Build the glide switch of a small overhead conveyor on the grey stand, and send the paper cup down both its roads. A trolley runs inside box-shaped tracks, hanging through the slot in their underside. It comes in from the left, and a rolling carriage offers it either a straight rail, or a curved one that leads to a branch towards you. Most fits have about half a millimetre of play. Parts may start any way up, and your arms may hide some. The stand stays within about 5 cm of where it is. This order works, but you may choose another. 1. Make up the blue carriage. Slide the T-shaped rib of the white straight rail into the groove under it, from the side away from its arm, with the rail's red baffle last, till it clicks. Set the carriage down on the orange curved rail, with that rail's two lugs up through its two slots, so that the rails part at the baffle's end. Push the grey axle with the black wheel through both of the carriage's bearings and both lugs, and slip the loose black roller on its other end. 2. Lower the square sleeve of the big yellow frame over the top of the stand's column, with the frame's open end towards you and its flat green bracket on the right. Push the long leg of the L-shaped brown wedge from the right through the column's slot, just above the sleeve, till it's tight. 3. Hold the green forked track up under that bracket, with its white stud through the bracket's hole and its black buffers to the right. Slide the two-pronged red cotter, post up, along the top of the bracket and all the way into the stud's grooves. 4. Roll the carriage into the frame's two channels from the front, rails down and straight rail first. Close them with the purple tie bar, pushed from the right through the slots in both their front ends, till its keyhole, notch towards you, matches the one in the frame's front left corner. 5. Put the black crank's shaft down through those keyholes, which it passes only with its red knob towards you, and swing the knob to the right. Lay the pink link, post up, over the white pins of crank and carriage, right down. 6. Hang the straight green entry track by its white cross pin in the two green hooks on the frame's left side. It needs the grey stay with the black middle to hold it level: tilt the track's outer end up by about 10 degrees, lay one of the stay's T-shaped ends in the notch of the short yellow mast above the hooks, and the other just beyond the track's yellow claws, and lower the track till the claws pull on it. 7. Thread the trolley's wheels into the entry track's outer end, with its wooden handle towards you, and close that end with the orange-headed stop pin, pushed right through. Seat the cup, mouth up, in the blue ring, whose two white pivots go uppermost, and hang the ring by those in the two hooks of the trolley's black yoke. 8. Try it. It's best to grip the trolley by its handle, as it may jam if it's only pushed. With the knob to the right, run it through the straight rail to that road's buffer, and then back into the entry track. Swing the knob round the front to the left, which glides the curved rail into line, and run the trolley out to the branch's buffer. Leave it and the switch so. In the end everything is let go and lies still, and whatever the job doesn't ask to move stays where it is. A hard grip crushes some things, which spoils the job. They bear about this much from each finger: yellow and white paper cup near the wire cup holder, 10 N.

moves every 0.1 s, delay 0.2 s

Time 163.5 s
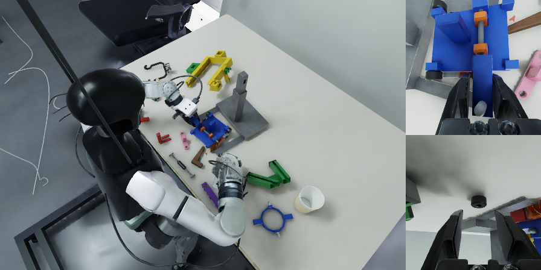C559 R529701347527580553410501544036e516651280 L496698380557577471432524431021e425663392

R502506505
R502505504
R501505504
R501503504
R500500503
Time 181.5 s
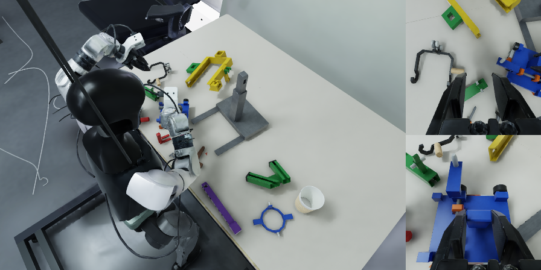C559 R475692398504562579600496498026e490674326 L452670426563575520537493407031e399645386

R496492503504500501490
R496493503503499501490
R497495502
R499497501
R499498501
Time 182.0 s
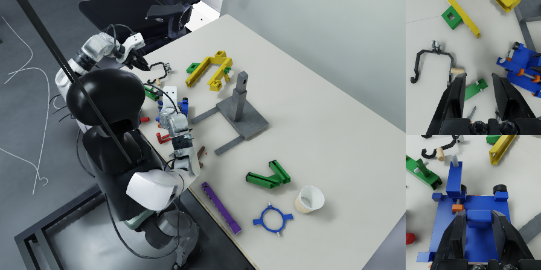C559 R475691399504560580600497497026e490674326 L452670426563575520537493407031e399645386

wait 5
R500502499
R500504499
R500505499
R501506499499500501490
R501507499
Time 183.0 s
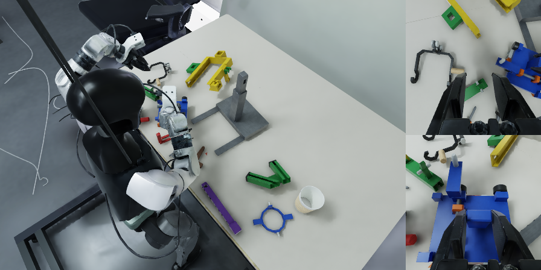C559 R474690399503559581600497498026e490674326 L452670426563575520537493407031e399645386

R501508499
R502508499
R502508499
R502506499
R502505499
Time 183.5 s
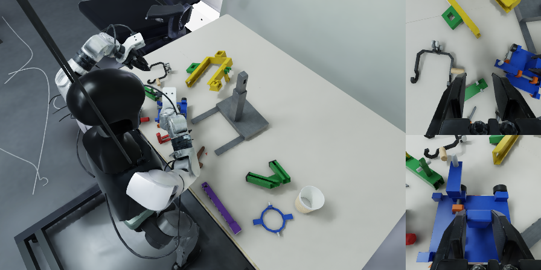C559 R474692399502559581600498499026e490674326 L452670426563575520537493407031e399645386

R503505498
R503505498
R503505498
R503505498
R502504498
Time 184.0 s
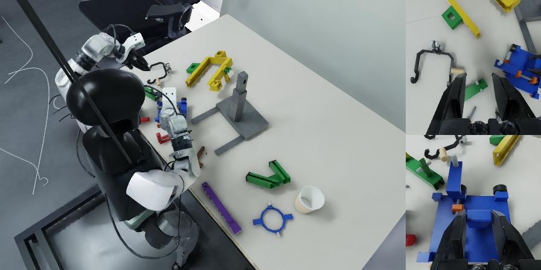C559 R473692399502559581600498499026e490675326 L452670426563575520537493407031e399645386

R502504498
R502504498
R500500500500500500490
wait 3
R500500500500500500514
R500500500500500500512
R500500500500500500510
hold
hold
